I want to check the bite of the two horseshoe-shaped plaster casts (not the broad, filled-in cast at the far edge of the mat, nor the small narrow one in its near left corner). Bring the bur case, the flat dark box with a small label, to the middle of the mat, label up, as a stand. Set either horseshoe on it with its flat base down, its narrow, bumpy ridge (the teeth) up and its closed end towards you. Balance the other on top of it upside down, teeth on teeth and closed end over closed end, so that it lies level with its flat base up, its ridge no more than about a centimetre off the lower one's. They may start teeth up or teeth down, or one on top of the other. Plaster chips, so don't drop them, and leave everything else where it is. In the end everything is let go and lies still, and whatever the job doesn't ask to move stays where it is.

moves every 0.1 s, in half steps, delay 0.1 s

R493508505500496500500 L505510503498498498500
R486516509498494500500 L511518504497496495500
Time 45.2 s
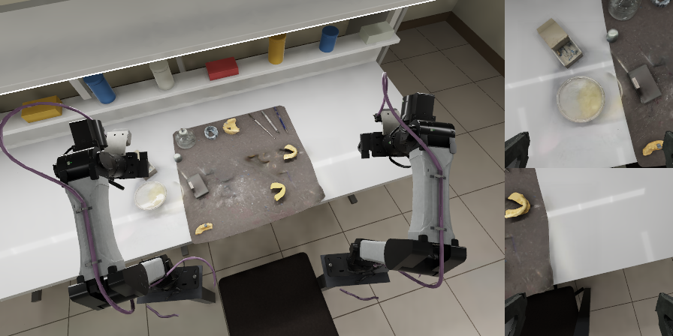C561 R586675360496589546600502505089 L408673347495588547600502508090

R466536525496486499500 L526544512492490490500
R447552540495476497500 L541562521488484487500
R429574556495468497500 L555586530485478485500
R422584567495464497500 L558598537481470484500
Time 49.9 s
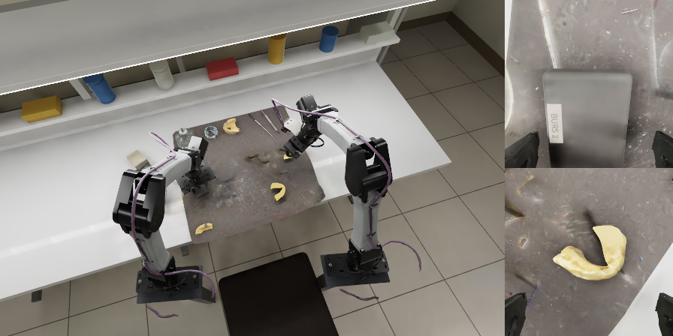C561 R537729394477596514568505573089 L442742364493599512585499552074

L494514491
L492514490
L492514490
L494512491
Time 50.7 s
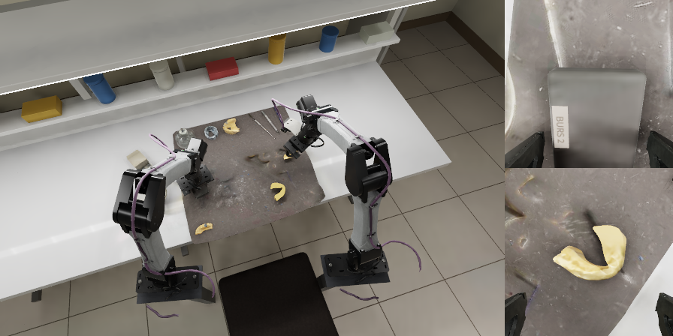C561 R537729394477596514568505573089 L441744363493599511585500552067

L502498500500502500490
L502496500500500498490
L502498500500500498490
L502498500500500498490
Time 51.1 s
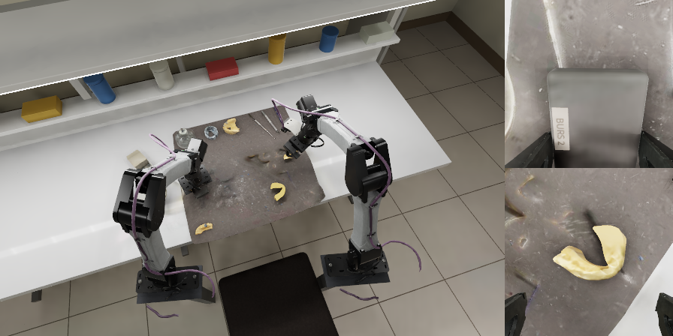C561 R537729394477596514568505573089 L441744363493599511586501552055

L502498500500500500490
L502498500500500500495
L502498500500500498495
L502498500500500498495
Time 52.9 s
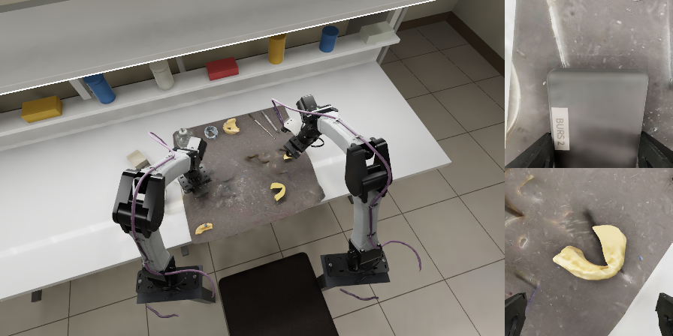C561 R537729394477596514568505573089 L442739364494599509588501548055

L566446535498584500500
L582478528494604501500
L587500525491614504500
L584506526491618504500
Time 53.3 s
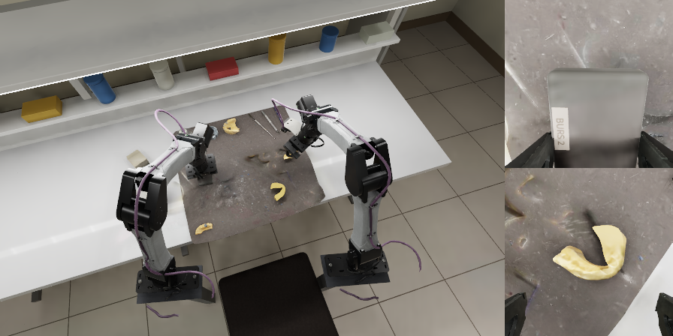C561 R537729394477596514568505573089 L453733371499599511600500507055

L587500531496620501500
L589496535498620500500
L589496535500622498500
L589498533500622498500
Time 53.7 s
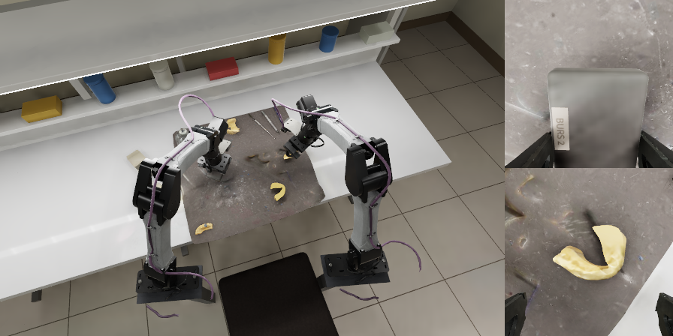C561 R537729394477596514568505573089 L465734378504600509588501452055

L590500529501622496500
L590500527503622497500
L591500526503622495500
L574520516503600497500
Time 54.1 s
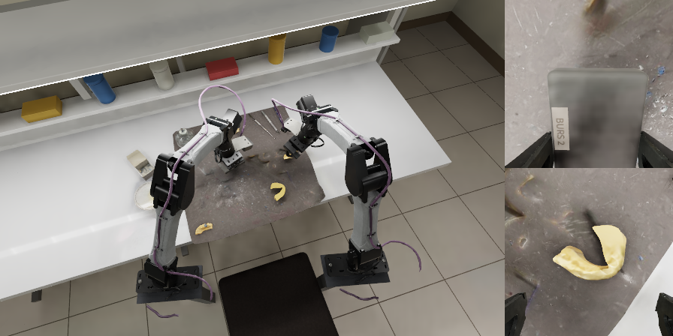C561 R537729394477596514568505573089 L478734385510599506547501412055

L556540506501578496500
L532550493498550498500
L522546494498530498500
L519530498499516496500
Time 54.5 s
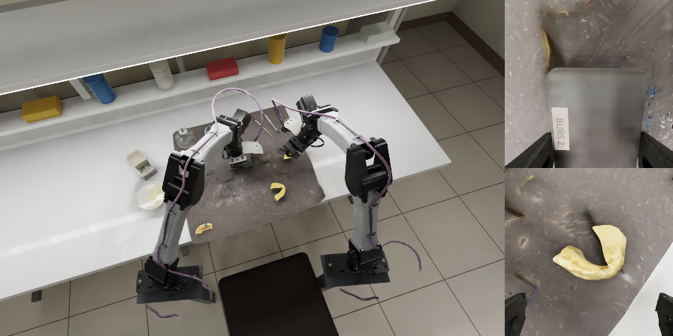C561 R537729394477596514568505573089 L483741386511599502518500402055

L519524498501510496500
L517522496499506496500
L516518493499504496500
L516514493
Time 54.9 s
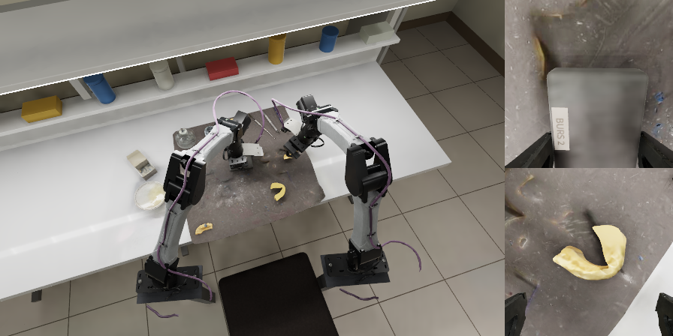C561 R537729394477596514568505573089 L483743386512599503516501401055

L516512493
L516508493
L516508493
L514508493497502497530
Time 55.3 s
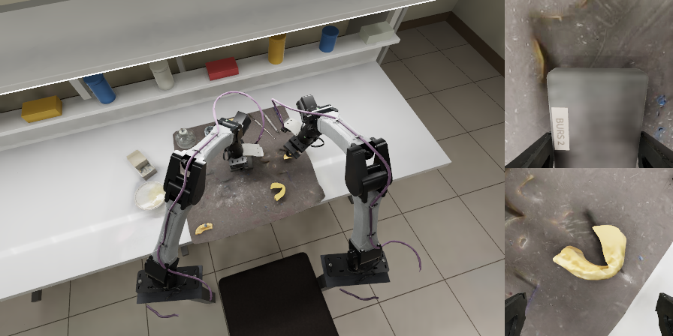C561 R537729394477596514568505573089 L484743386513599503515501401055

L510508492496502499530
L505506495498502500519
hold
hold
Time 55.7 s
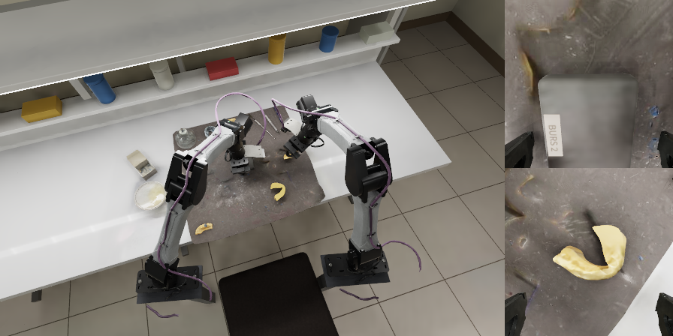C561 R537729394477596514568505573089 L485744385513599502514500401084

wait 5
L498494502
L498490502
L496480501
L496468501
L493450503
L493432505
R495512503 L487416503504496499500
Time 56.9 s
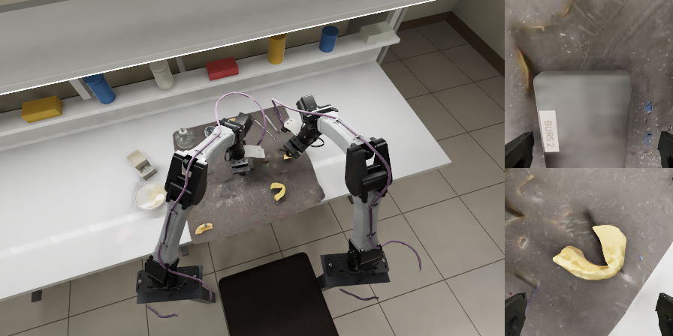C561 R537729394477596514568505573089 L485742385513599500514499401084

R493524505 L480406498505494497500
R486546507502500502500 L462396488507484497500
R481566512503500503500 L448386485511474494500
R479570514 L435392478512464492500
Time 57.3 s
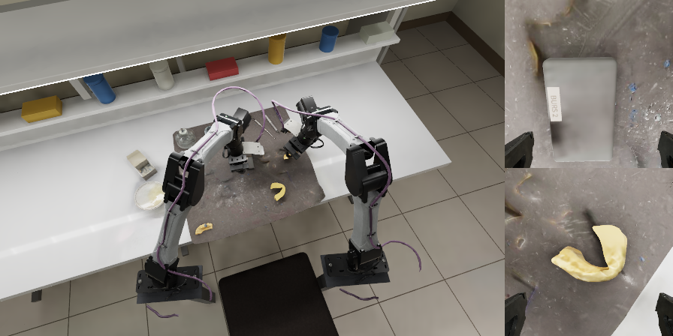C561 R537732394477596515568505573089 L482733383513599501517499401084

R476564515 L433410478511460494500
R478556516 L442430484511460494500
R483542511 L462452494509470496500
R486538507 L470458498511474496506
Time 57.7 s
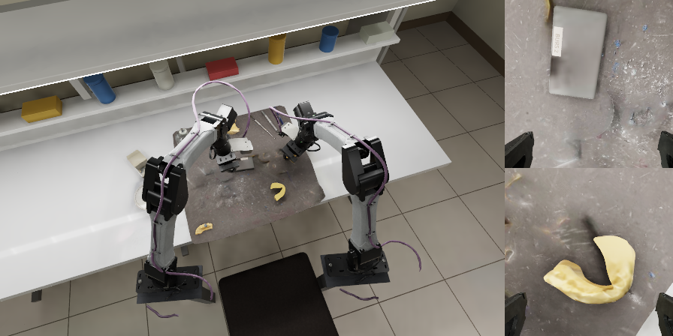C561 R535737396476596517568504573089 L473723377514599505532500405084

R489538506 L471460500511476496506
R489540504 L468458497511476496500
R490542500 L469452504513478497500
R490540500 L472454506513480497500
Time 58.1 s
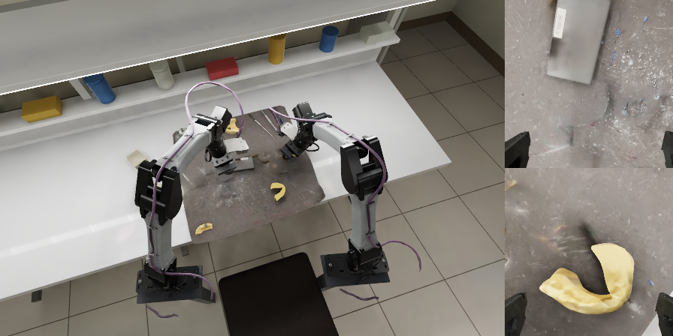C561 R534738397476595518568504573089 L470721376515599507539501408089

R492536500 L476462505511482498500
R492536500 L475466503511484498500
R492538500 L475466501511484498500
R492538500 L473464500511484498500
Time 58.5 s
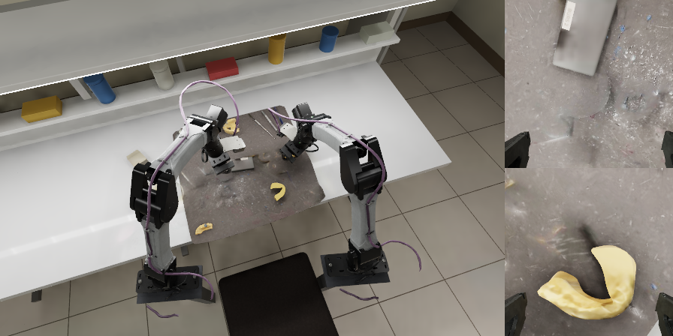C561 R534739397476595518568504573089 L468720375515598509544501410089

R492536498 L478462506511486498500
R492534498 L484466509510488500500
R492532498 L486472509510490500500
R492532498 L488474508508492500500
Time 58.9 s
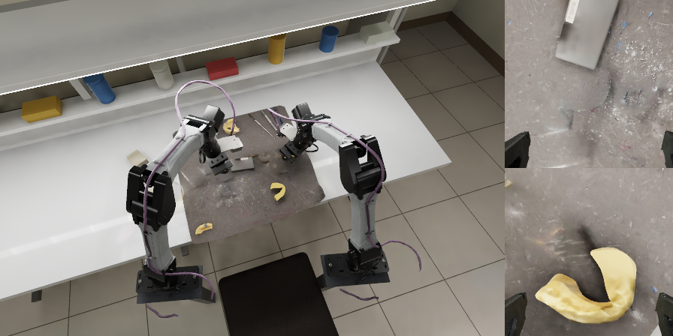C561 R534740397476595518568504573089 L467718374515598510546502411089

R493532496 L488474508508492500500
R495526497 L488474508508492500500
R496514499498500500495 L488476508508492500500
R498504502500500500495 L493482505506496499500
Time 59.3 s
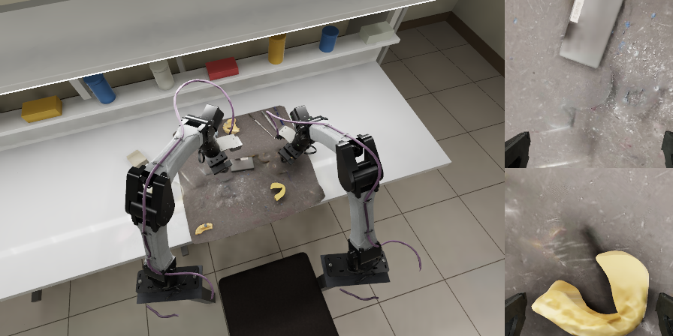C561 R533744397476596516568505573088 L465716375515598513548504412089

R500500502502500500490 L497494503
R500500500500500500490
R500500500500500500490 L500506500
R500500498500500500490 L500504500
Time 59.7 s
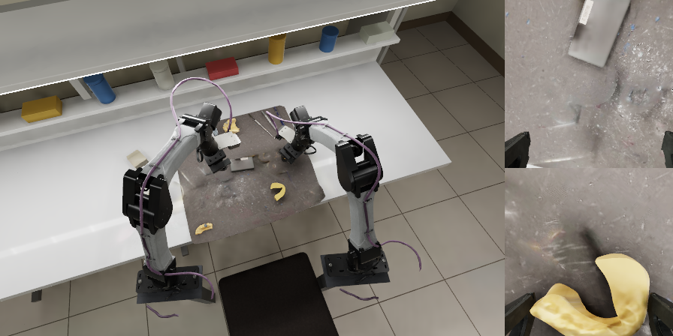C561 R533744397476596516568505573075 L465714376515598515549505413089

R500500498500500500490 L500504500
R500500498500500500495 L500504500
R500500498500500500495 L500504500
R500500500500500500495 L500504500
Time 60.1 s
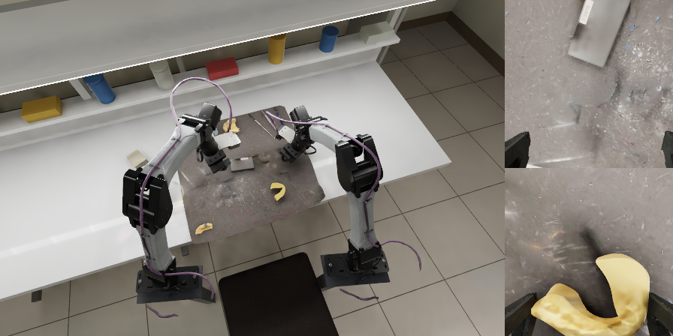C561 R533744397476596516568505573074 L465714376515598515549506413089

R500500498500500500505
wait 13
R500496498 L502500498497494497500
R500492498 L504498499493488494500
R500478498 L509492498485472485500
R500464498 L513486497477456475500
